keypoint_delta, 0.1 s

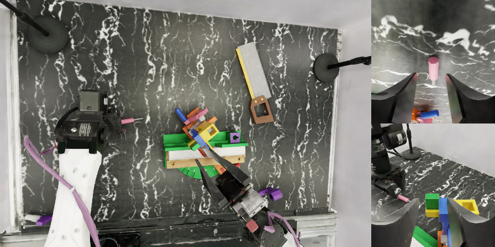R 142 496 -122, -61 -12 79, 79 -1 61, 39. L -87 684 -44, 0 100 1, -16 -1 99, 39. Camera 723, 18 98 -7, 98 -18 0

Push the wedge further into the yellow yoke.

R500500500500500500500500500 L500511503499499506501500498
